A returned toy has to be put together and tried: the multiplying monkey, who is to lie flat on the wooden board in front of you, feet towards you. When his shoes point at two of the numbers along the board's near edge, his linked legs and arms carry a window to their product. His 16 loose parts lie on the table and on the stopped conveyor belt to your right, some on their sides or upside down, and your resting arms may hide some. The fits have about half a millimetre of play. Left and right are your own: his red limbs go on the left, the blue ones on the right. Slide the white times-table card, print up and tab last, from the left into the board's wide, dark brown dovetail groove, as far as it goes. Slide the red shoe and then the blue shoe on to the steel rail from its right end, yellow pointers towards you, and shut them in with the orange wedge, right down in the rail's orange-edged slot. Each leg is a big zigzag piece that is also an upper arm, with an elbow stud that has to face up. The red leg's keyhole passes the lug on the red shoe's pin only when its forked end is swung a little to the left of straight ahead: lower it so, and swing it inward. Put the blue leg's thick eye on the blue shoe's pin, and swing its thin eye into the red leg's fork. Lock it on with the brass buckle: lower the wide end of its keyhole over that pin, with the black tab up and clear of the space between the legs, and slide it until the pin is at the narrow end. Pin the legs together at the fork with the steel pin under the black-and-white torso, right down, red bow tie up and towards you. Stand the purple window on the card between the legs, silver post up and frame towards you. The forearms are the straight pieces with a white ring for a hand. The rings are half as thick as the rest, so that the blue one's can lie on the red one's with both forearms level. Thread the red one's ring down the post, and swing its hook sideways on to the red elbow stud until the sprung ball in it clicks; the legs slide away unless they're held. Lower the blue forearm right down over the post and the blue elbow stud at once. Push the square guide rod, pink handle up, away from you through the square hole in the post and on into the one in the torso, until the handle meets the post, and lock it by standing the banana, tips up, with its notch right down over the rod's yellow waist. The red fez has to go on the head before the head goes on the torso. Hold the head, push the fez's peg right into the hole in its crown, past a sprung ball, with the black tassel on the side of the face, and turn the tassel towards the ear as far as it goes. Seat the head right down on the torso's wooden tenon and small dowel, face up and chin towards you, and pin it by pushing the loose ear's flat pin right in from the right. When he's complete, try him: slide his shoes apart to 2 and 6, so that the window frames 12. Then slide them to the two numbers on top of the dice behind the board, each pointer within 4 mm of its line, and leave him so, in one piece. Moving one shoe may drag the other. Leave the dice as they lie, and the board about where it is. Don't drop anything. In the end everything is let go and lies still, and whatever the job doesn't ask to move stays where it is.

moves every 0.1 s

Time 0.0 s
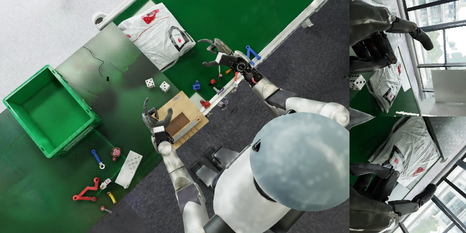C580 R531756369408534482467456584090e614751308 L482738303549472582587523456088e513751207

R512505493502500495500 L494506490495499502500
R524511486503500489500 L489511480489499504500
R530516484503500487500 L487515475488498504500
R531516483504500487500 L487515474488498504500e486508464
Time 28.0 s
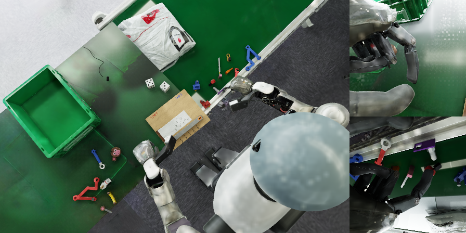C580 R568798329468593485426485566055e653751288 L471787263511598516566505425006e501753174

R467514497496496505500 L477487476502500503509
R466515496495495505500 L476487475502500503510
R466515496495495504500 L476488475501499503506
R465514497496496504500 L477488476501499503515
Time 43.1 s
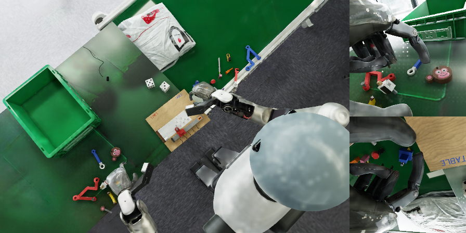C580 R520788321470594487440492580014e613756289 L445772236501597524566517427055e491743150

R510508535502508495507e492498501
R506504521501505497500e492499495
R504504517500505498520
R507509525501507496520
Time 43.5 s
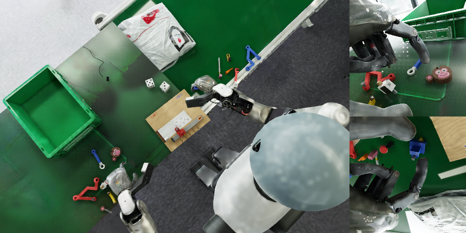C580 R523791332474596491447494585030e611756290 L445772236501597524566517427055e491743150

R508508527502507496510
R507512526502506496515
R508518528502506496515e490497506
R508518527502506496508e489496506
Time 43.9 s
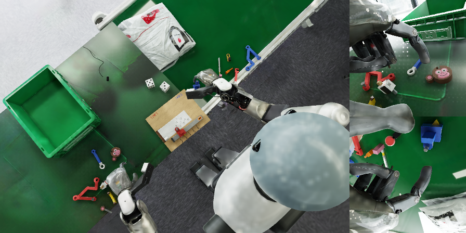C580 R527797343480598496455494589046e608755293 L445772236501597524566517427055e491743150

R502510513500504498500
R500510509501503499500
R501514509
R501514508500502499500
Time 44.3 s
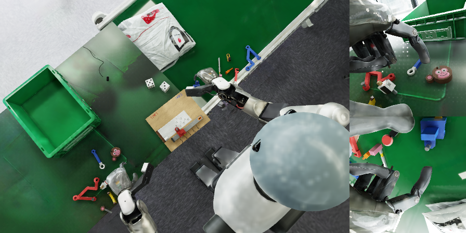C580 R528803347482598497458495591047e606754295 L445772236501597524566517427055e491743150

R501511507
R501508506501501499500
R501506504
R500505504500501499500
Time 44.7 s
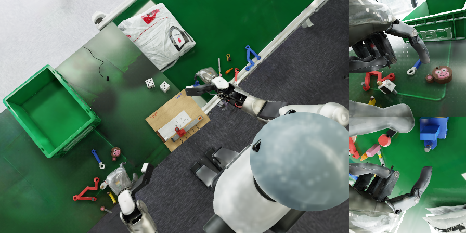C580 R529807349483599498459495591047e604753296 L445772236501597524566517427055e491743150

R500505504
R500504504
R500504503501501500500
R500503503
